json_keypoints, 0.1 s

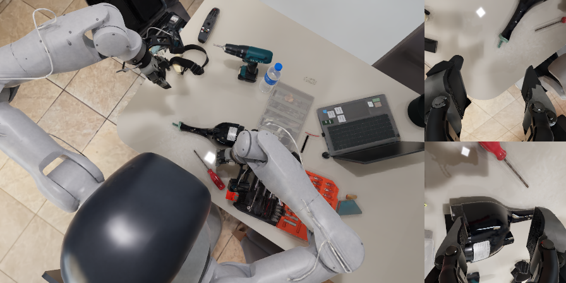R 299 -53 170, -24 20 -95, -49 82 29, 71. L 394 256 329, 15 -33 -93, -58 -79 19, 58. Camera 199 -61 1086, 14 10 -99, 56 -83 0
{"right": {"points": [327.4, -76.3, 284.6, 321.2, -89.9, 157.2, 276.9, -15.1, 183.7]}, "left": {"points": [375.6, 295.9, 441.1, 370.6, 225.4, 336.5, 416.5, 287.4, 322.0]}}

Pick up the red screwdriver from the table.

{"right": {"points": [310.0, -59.6, 277.3, 309.7, -85.9, 151.9, 254.3, -17.7, 169.7]}, "left": {"points": [383.6, 282.7, 444.9, 372.6, 214.6, 339.2, 417.5, 276.7, 323.4]}}
